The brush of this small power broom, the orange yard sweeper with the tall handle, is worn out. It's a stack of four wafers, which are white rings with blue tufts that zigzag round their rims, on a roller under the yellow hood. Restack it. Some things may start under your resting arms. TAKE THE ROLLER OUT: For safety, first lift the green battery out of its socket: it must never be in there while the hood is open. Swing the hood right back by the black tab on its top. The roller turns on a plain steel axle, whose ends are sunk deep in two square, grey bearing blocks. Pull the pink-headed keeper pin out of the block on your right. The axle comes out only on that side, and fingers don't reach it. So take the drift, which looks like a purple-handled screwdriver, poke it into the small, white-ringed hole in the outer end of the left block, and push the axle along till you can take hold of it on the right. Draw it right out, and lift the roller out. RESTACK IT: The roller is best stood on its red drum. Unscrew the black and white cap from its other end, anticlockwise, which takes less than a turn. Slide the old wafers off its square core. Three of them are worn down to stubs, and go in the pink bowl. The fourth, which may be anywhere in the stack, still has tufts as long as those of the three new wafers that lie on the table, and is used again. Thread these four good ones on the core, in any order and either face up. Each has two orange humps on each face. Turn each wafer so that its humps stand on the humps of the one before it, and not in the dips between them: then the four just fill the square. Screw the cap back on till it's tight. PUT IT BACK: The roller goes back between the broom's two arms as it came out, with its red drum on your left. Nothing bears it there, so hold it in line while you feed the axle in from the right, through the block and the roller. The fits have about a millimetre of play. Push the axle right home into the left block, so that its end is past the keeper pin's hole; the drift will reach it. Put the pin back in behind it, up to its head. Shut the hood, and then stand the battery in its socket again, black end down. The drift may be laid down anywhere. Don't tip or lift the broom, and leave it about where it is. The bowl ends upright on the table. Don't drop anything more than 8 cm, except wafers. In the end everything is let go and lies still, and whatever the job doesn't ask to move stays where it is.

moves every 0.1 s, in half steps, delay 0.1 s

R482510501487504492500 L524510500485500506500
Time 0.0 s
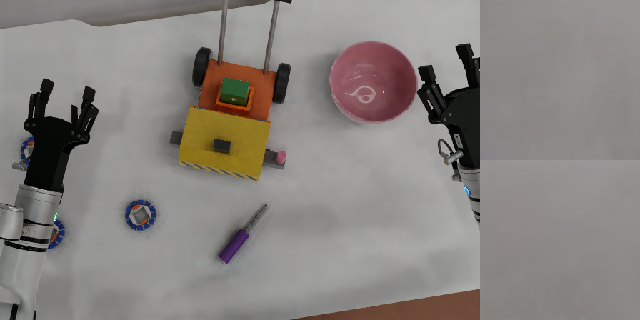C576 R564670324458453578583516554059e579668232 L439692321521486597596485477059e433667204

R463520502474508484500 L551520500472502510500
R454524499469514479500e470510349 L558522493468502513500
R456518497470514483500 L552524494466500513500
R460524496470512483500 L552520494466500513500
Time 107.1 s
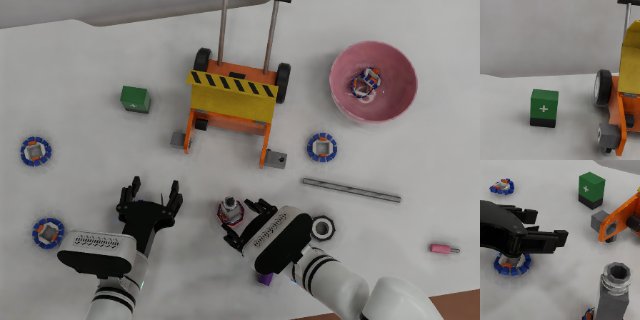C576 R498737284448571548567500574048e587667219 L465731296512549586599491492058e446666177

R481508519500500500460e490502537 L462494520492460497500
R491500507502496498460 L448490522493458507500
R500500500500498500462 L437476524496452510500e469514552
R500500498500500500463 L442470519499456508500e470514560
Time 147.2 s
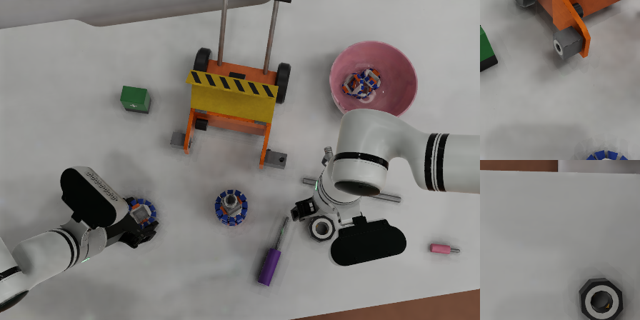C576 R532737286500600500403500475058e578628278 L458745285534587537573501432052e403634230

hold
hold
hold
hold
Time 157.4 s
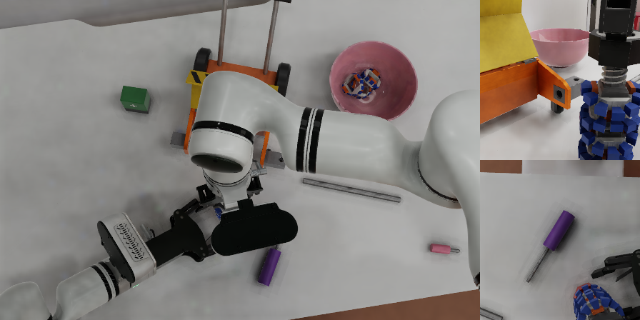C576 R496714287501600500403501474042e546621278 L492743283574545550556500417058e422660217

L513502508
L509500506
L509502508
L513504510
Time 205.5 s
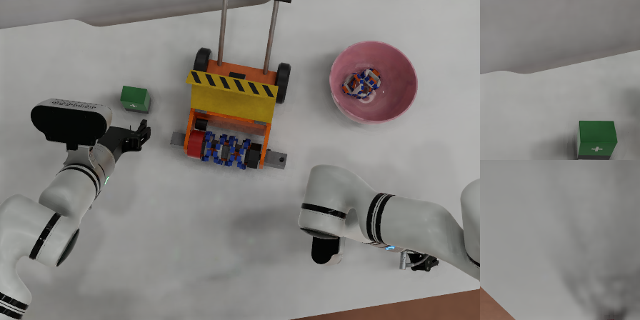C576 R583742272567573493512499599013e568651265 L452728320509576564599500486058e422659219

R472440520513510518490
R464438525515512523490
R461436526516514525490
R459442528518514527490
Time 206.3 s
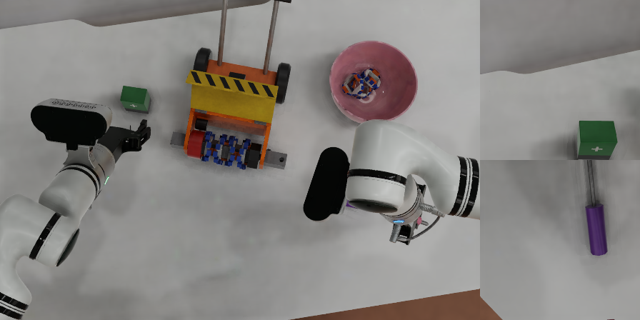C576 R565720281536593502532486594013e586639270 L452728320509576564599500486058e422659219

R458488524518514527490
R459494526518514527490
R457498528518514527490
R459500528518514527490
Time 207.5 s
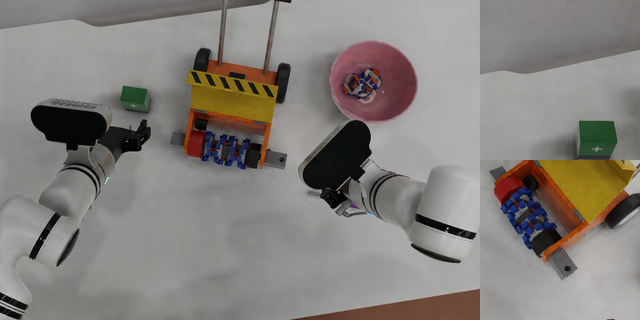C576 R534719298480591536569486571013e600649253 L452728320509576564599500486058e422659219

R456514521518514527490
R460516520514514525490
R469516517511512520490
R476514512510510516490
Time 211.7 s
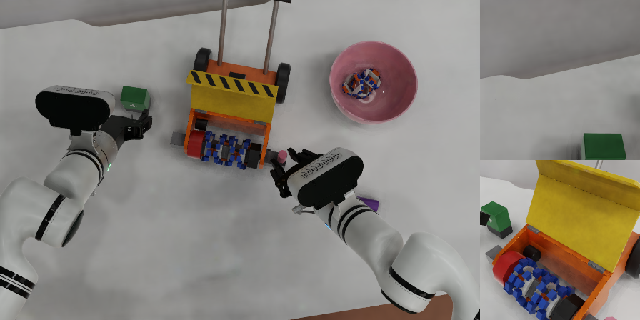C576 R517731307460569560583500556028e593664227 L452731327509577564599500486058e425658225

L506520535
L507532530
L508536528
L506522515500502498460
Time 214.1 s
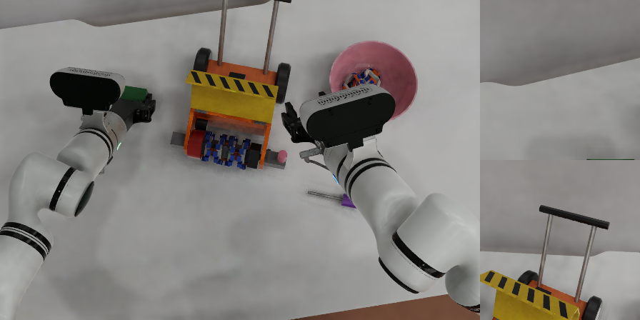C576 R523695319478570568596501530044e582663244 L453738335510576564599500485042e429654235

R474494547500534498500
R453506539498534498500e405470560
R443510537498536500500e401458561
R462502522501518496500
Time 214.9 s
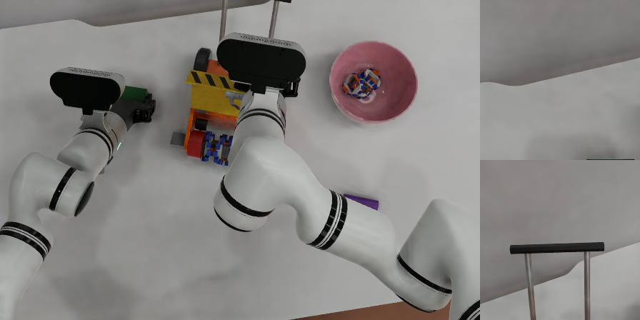C576 R508699333509571570599501486044e549654258 L454738335510576564599499485042e429654235

R487528516500508498500 Le493492507
R492540515
R494546509
R499522492e503492509
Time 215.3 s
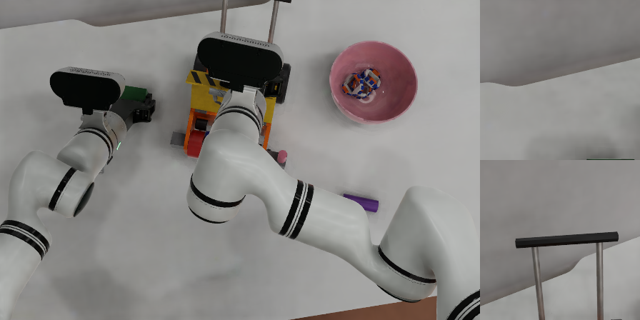C576 R505705336513571570598501481044e544650261 L453738335510576564599500485042e429653236

R496496473e504488513
R493480467
R494482463
R493488454
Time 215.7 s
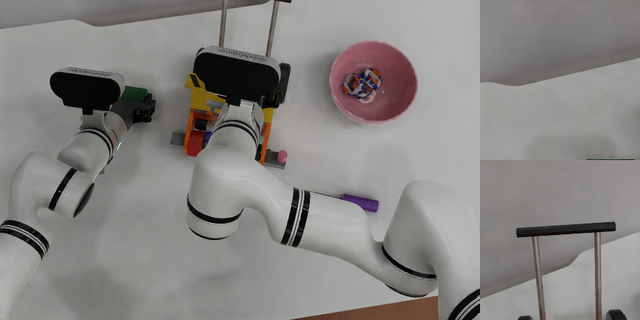C576 R504704331513570570598501481044e545649262 L454738335510576564599499485042e428653236

R492492450e495490507
R492500450496500499500e494484511
R493502456
R493506458494500499500
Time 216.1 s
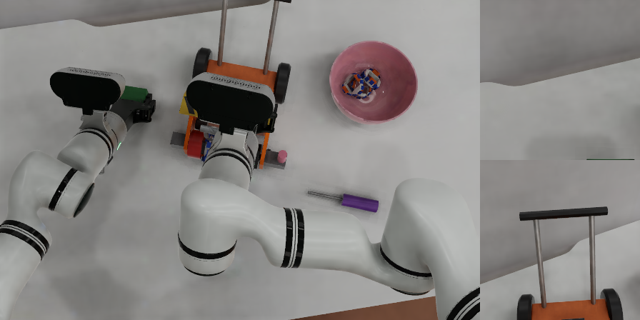C576 R503703321513571569598500481044e544648262 L454738335510576564599499485042e428653236

R489512456492500501500
R491520456493500503500e495492505
R493524458494500501500e495490507
R496528465492498499500
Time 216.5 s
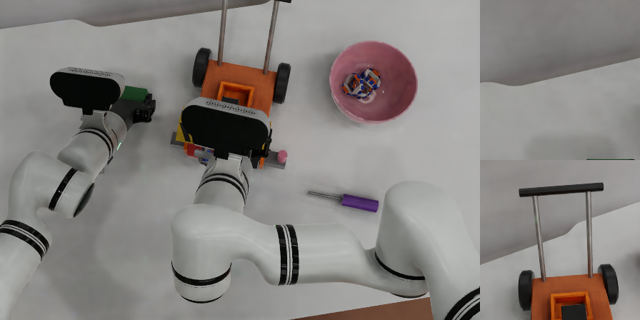C576 R500706312512575566598501481044e542648261 L454738335510576564599499485042e428653236

R495532467494500499500
R495540467494500501500
R494538475494498501500
R497542481492500501500
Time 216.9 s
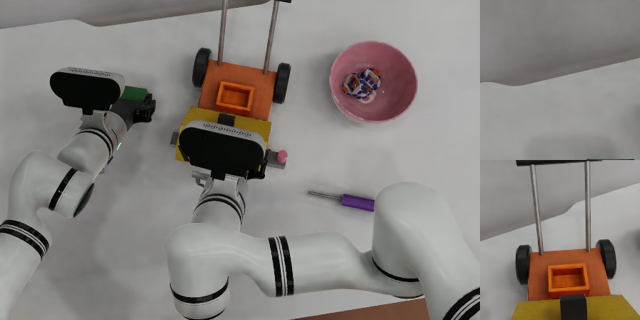C576 R499713306511577562598501481044e541648261 L454738335510576564599499485042e428653236

R498542486492500499500
R499524492 Le495492507
R499520496 Le495492507
R498524498498500502500e496486510
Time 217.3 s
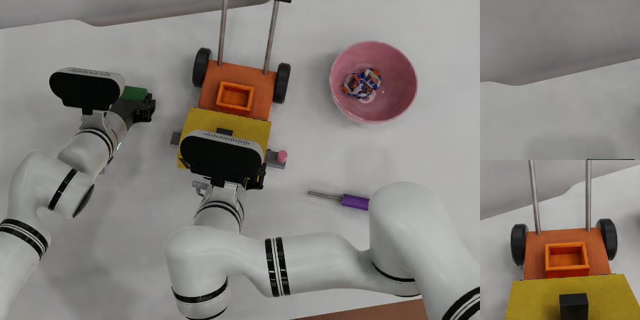C576 R499720304512580559598500481044e541647261 L453738335510576564599499485042e428652237

R500522498e498486512
R503516505498500500500
R502510502
R502508502
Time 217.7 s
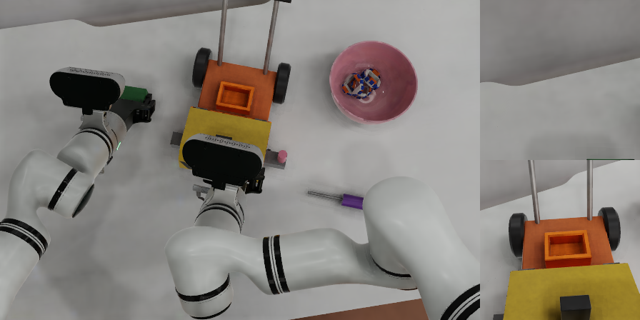C576 R499724303511581558598501481044e540645263 L453738335510576564599499485042e428652237

R502512502e494486509
R502514500498500500500e492482511
R501510506
R501508506
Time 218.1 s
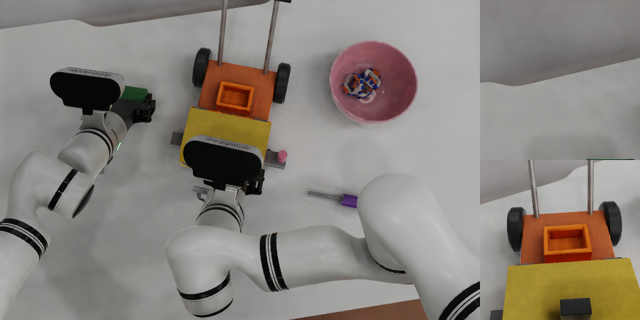C576 R499727303511582557598500481044e539643264 L453738335510576564599499485042e428652237

R501504504
R503504505e499492506
R503504505
R501504504
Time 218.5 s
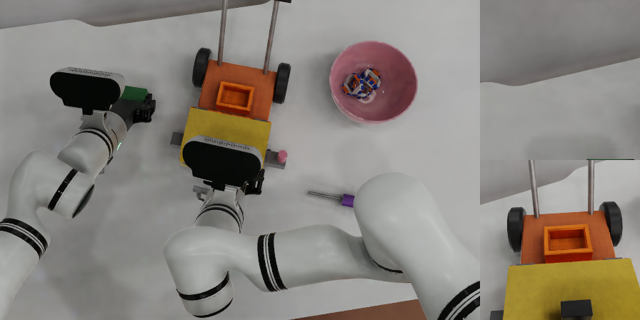C576 R499727303511581557598500481045e539643264 L453738335510576564599499485042e428652237

R501504504
R503504505
R503504505
R503504505
R503504505
R503504505
R503504505
R503504505
R503504505
R503480494 L504468499
R503456484498500500500 L510436500
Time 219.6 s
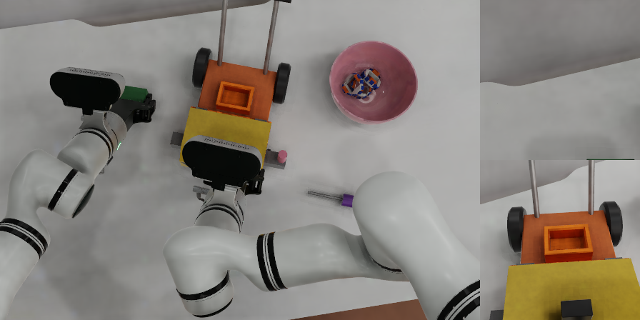C576 R499726303511581557598500481045e539642264 L454737335510577563599499485042e427651237

R509460483498496500500 L517422505
R518476487500494500500 L520430501504500501490
R526486488500496500500e519480521 L524434500
R537490486498492500500e532478527 L529436499504502499490
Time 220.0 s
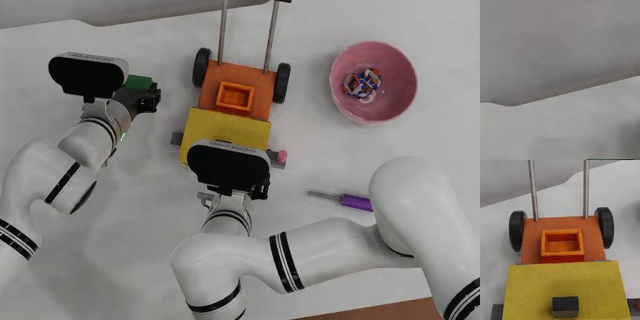C576 R501720299509582557599500484045e542640268 L458723335510576564599499485042e423649236

R549492486498484498500 L532434501
R555498485498486498500 L534438501505502497490
R560496493500486498500 L548456502505502497490
R566494503500482500500 L561472500505502497490
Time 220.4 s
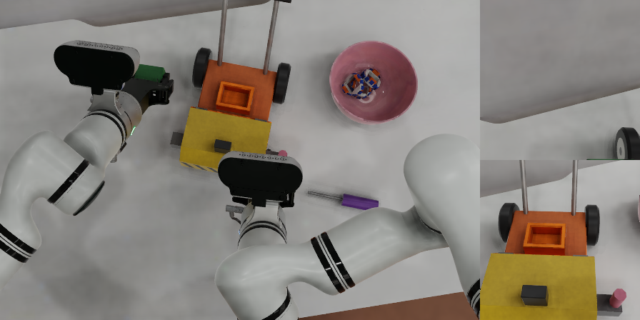C576 R510719295504583556600500494045e552637273 L465712334512575565599497485042e423648237

R566496505498484500500 L571478497505504495490
R565496510498482498500e596498505 L573490498507504495490
R562496516498480498500e610498495 L574502496507502495490
R564496516498484500500 L574506494505504495490
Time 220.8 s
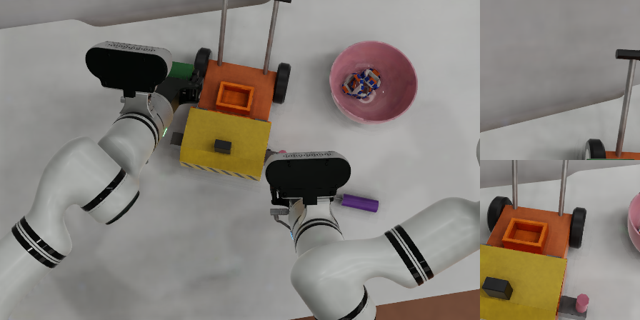C576 R523718296496583555600499509045e569635276 L478709334515572568599495484042e428650239

R541496513498490502500 L549502496
R532498517500492500500e561496486 L537508498
R525498522500490500500e560502479 L533514499502500498490
R529498521500496500500 L537514498
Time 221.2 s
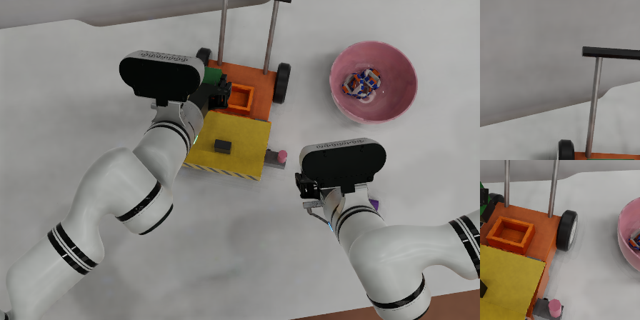C576 R531717299491584554598499518045e584632274 L488710333517570569598493482042e434653239

R521496520500496500500 L528510500502502498490e507494509
R516498515500494500500 L522508500e500488512
R515500510e533504481 L514504502
R513500510500496500500e530512478 L512504504504502501490
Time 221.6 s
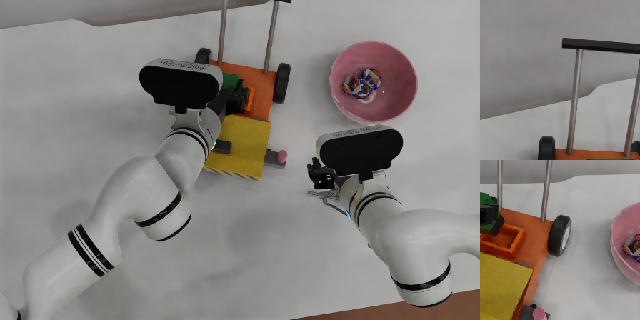C576 R535717303489584553598499522045e592630272 L493713332519570569598492482042e437653240

R511498510 L514504502
R513498510500498500500 L512504498e501492508
R511498510 L512506498500500498490e498488512
R511500508 L510500504
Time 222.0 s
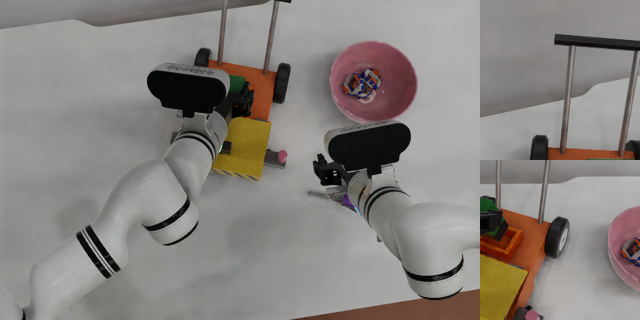C576 R537717304488584553597499524045e596631270 L496714332520569570598491481042e438652241

R507500505e512506490 L501500504
R504500503e509508491
hold
hold
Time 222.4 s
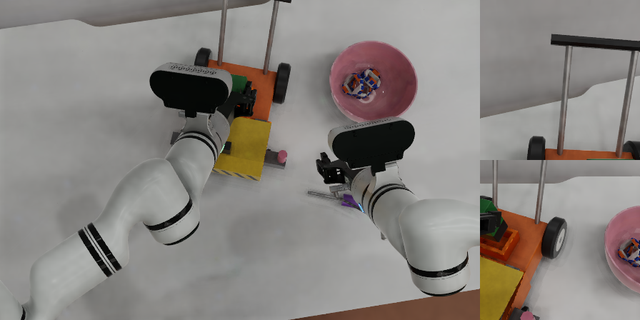C576 R538717305488584552597499524045e598631268 L497715332520569570598491481042e438652242

hold
L502504500
L500510500502500500490
L500516498502500498490
L498518498
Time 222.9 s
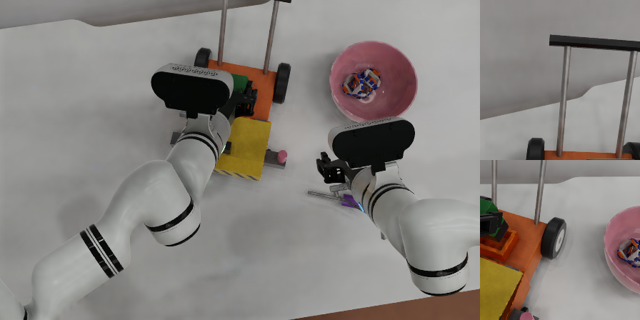C576 R538717305488584552597499524045e598631268 L497715332520568571598491480042e438652241

L495512495e491494503
L491504492e485490506
L494500499497500508490
L502504502490500513490
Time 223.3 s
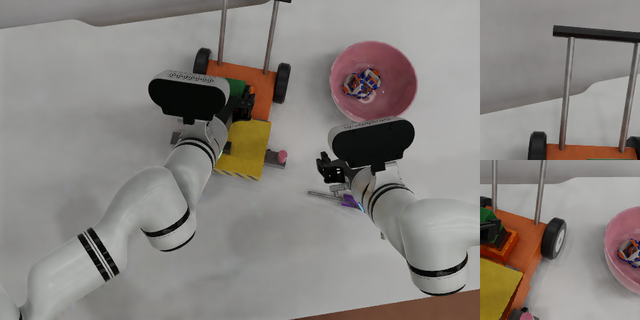C576 R538717305488584553597499524045e598631268 L496717331520568571598492481042e438651242

L505506505485500516490
L505506505485498516490e535456544
L504510503492498509490e524470530
L502514500
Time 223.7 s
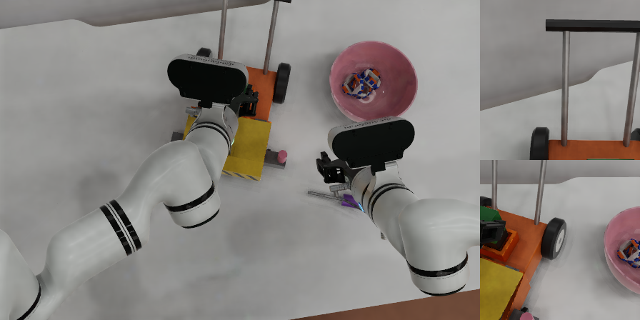C576 R538717305488584553597499524045e598631268 L497719332513575565598500481042e443645249

L498514502
L500512500
L502514500
L502514500
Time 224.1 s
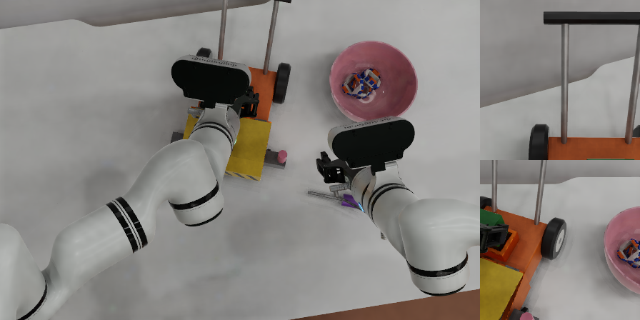C576 R538717305488584553597499524045e598631268 L497721333512576564598500481042e445644250

L500508498e501490506
Le497490508
hold
hold
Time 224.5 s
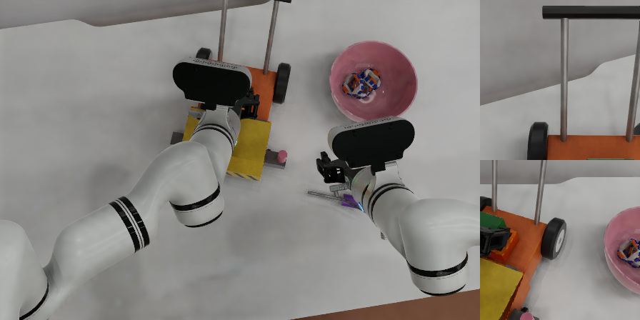C576 R538717305488584553597499524045e598631268 L497722333512576564598500482042e445644250

hold
L500500500500500500518
L500500500500500500518
L500500500500500500515
hold
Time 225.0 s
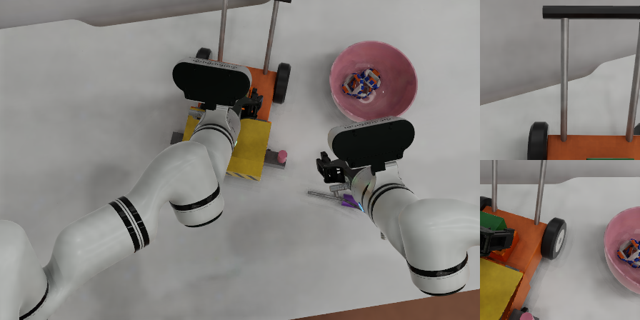C576 R538717305488584553597499524045e598631268 L497722333512576564598500482057e445644250

hold
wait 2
L495478481
L490456464
L473454467
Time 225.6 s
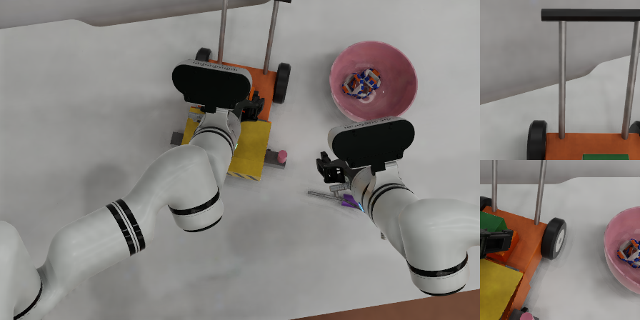C576 R538717305488584553597499524045e598631268 L497719330512576564598500481058e442643250

L459462477
L454474484
L461482490
L467486493
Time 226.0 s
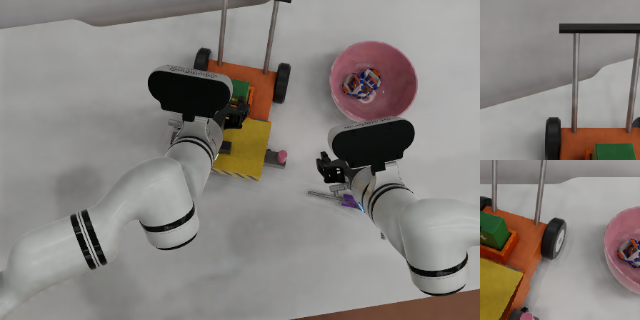C576 R538717305488584553597499524045e598631268 L491712325512576564598500481058e433641249

L475488494
L478490497
L482492497
L484494497
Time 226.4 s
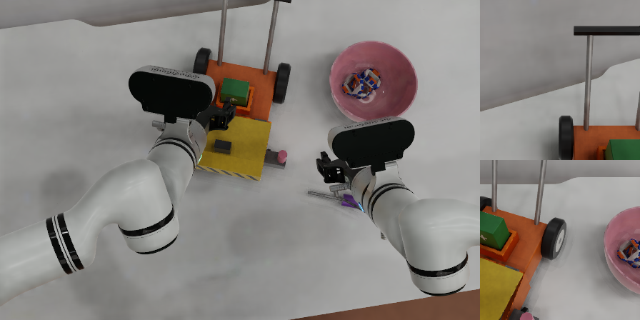C576 R538717305488584553597499524045e598631268 L486710324512576564598500481058e428640248

L486494496
L486494496
L486494498
L490496500
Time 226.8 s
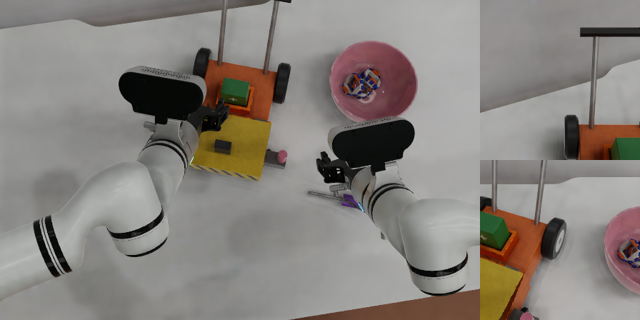C576 R538717305488584553597499524045e598631268 L484708323512576564598500481058e426639247

L496498501
hold
hold
hold
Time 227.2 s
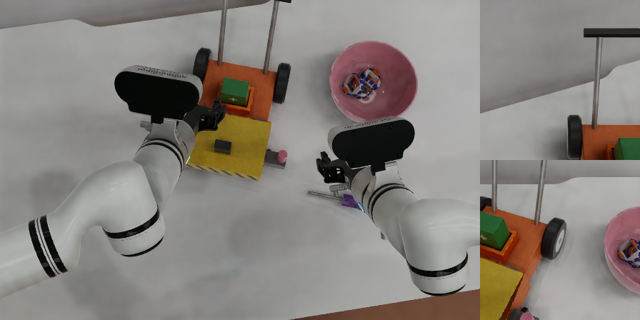C576 R538717305488584553597499524045e598631268 L483708323512576564598500481058e425639247

hold
hold
hold
hold
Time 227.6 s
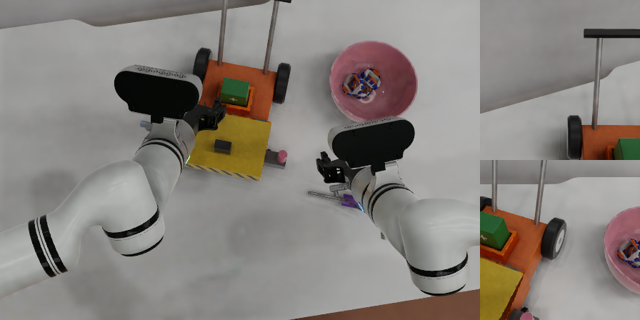C576 R538717305488584553597499524045e598631268 L483708323512576564598500481058e425639247

hold
hold
hold
hold
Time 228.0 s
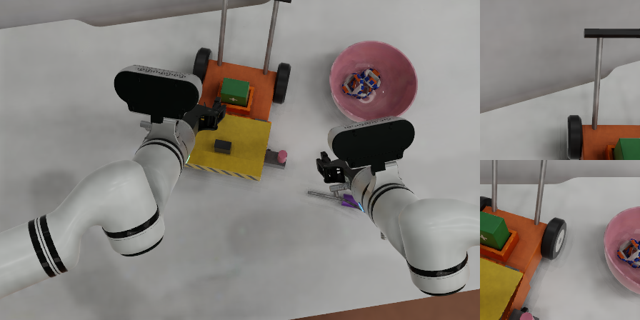C576 R538717305488584553597499524045e598631268 L483708323512576564598500481058e425639247

hold
